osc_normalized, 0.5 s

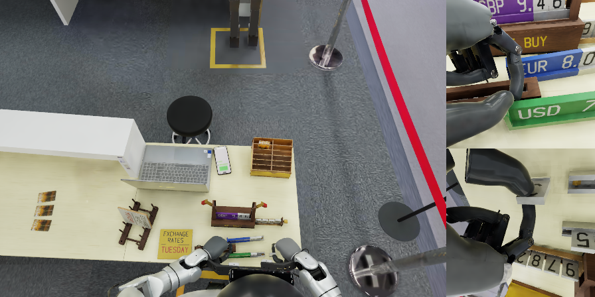R 279 -166 45, -3 35 -94, 100 10 0, 6, tips 64 101 103, 63 113 139, 46 91 76, 21 106 83, 1 113 79. L 266 24 45, -8 -45 -89, -94 34 -9, 0, tips 58 -117 75, 55 -127 120, 32 -104 59, 13 -114 66, -8 -116 61. Camera 71 36 1385, 47 3 -88, 6 -100 0

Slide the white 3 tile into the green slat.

[0.012, 0.050, -0.053, 0.000, 0.000, 0.000, 1.00, 0.000, 0.000, 0.000, 0.000, 0.000, 0.000, 0.000, 0.000, 0.000, 0.000, 0.000, 0.000, 0.000, 0.000, 0.000, 0.000, 0.000, 0.000, 0.000, 0.000, 0.000, 1.00, 0.000, 0.000, 0.000, 0.000, 0.000, 0.000, 0.000, 0.000, 0.000, 0.000, 0.000, 0.000, 0.000, 0.000, 0.000]
